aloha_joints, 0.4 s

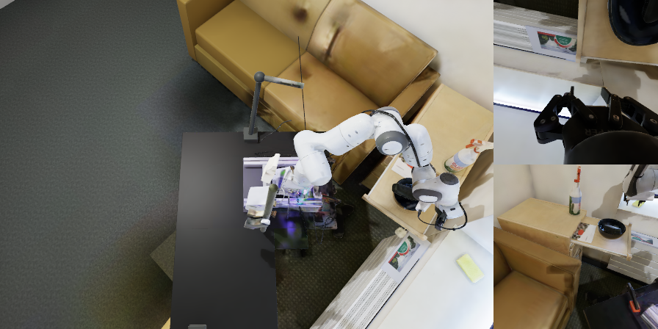R joints 17 41 -35 -114 8 171 21, 662 -240 138, 30 -37 -88, 61 78 -12, 68. Camera -291 -560 1757, 0 37 -93, 100 -1 0
[0.291, 0.718, -0.602, -1.995, 0.133, 2.990, 0.374, 0.77]

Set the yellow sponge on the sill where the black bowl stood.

[0.047, 0.984, -0.556, -1.542, 0.228, 2.884, 0.470, 0.97]
